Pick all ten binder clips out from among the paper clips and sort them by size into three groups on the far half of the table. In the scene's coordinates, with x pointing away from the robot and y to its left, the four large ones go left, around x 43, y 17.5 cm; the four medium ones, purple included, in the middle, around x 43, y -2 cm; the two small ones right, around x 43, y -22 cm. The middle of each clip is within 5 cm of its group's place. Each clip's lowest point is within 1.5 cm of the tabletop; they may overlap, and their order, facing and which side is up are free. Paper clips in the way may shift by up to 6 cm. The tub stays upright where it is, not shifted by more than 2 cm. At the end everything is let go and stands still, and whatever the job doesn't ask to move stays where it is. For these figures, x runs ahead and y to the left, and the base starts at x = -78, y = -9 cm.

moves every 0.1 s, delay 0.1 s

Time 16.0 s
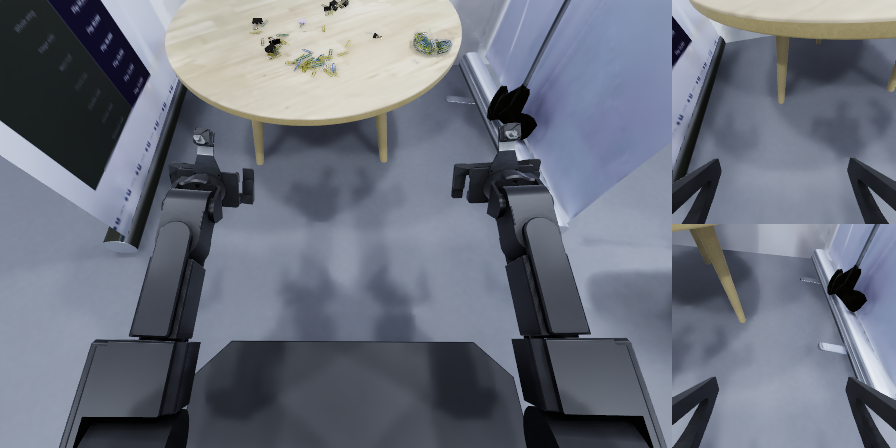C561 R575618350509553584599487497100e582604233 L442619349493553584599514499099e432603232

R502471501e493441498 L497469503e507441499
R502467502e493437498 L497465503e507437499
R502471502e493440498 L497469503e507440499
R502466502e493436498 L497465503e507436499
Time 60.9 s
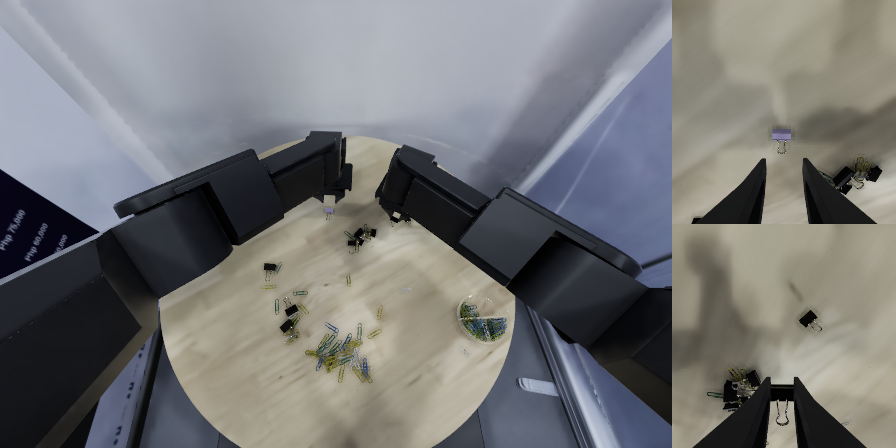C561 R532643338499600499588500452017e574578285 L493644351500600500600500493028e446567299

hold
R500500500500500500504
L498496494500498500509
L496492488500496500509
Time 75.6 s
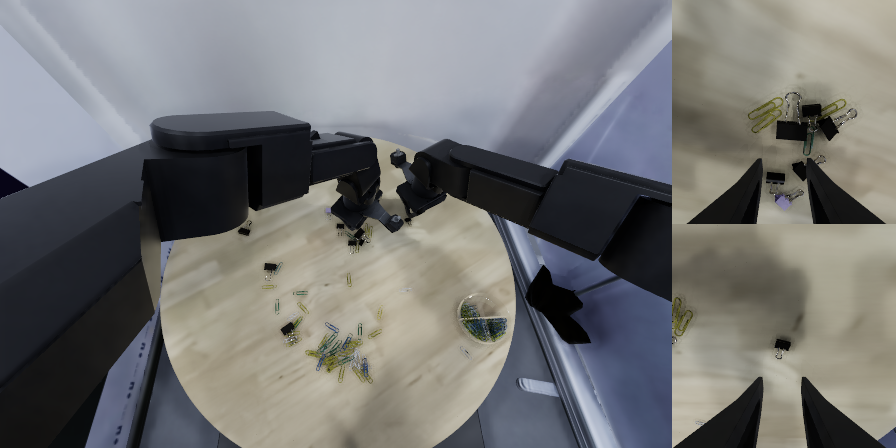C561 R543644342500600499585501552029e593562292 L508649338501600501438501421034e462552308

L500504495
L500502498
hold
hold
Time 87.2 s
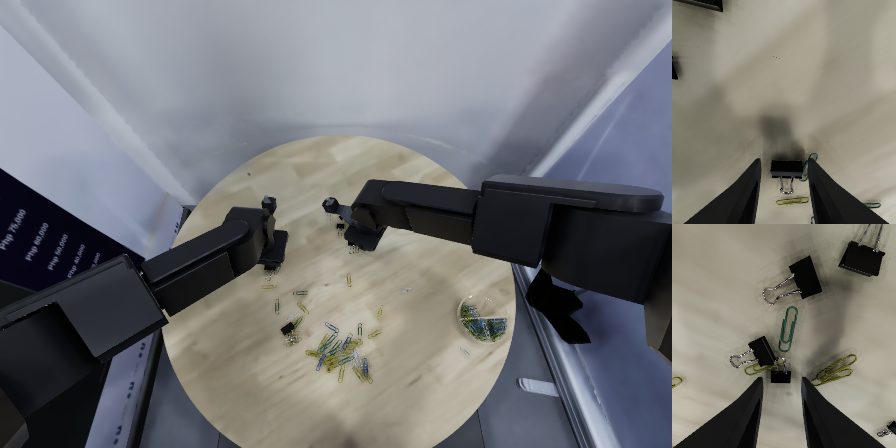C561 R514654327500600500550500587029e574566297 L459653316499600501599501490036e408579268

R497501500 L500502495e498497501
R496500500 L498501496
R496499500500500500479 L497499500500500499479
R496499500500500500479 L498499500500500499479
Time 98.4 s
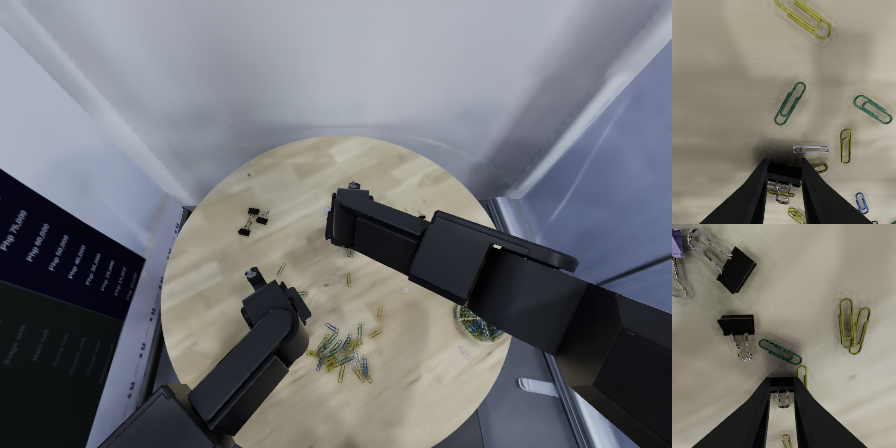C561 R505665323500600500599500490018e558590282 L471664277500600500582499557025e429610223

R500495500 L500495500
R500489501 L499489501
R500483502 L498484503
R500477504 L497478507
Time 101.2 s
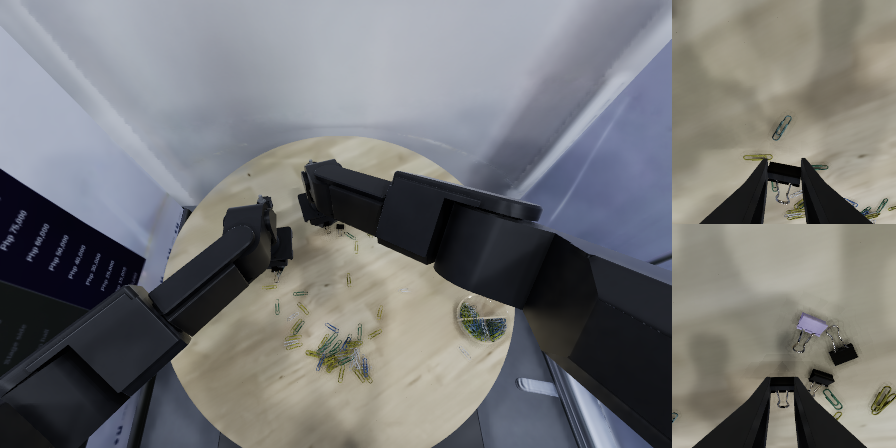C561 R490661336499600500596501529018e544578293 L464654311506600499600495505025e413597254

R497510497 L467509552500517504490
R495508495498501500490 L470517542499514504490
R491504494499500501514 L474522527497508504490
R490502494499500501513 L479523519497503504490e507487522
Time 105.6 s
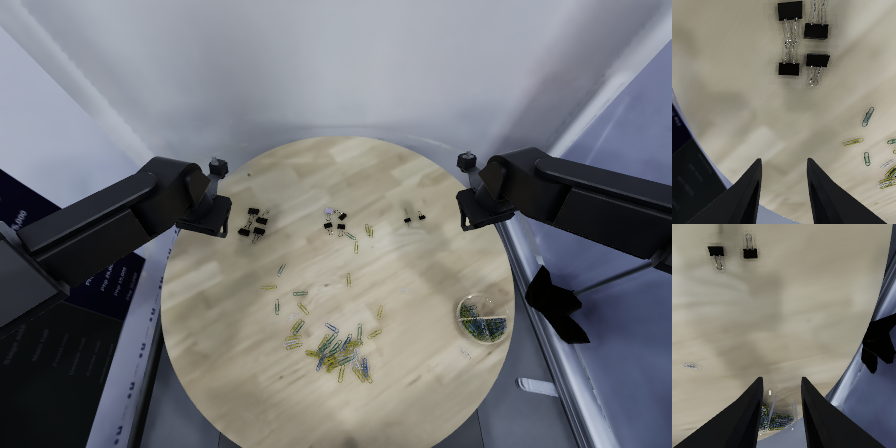C561 R566639322500600500596500528029e618561274 L436639319500600500597500476035e387570262

done
